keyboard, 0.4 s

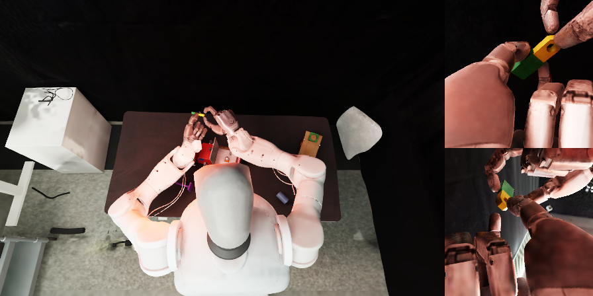R -81 975 570, -82 33 47, -17 65 -74, 17, tips -49 -80 195, -47 -106 196, -28 -77 96, -8 -81 90, 9 -89 81. L -115 986 585, 41 -64 65, 33 77 55, 20, tips -50 79 193, -50 108 194, -29 79 95, -10 81 92, 9 88 82. Camera 1248, 0 92 38, 100 0 0

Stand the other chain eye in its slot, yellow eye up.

R> a11 f4 w6 x17 thumb 4 -6 -3 index 3 7 -3 L> x15
